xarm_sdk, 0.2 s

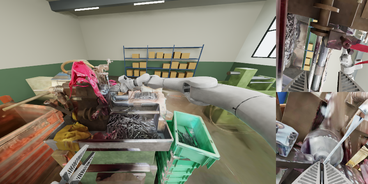R 682 272 71, 21 92 -34, 87 -2 49, 4. L 268 275 -84, 96 -27 7, -1 22 97, 58. Base. Camera 56 24 360, 89 1 -45, 1 -100 0
right.set_servo_cartesian([682.1, 272.3, 70.5, 124.3, -53.3, 138.5])
right.set_gripper_position(28)
left.set_servo_cartesian([268.4, 275.5, -83.6, 85.7, 12.1, 73.3])
left.set_gripper_position(411)
base.move(0.0, 0.0, 0.0)

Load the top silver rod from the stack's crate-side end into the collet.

right.set_servo_cartesian([682.3, 274.4, 69.9, 125.7, -54.5, 137.9])
right.set_gripper_position(0)
left.set_servo_cartesian([268.3, 275.4, -83.5, 85.7, 12.2, 73.2])
left.set_gripper_position(425)
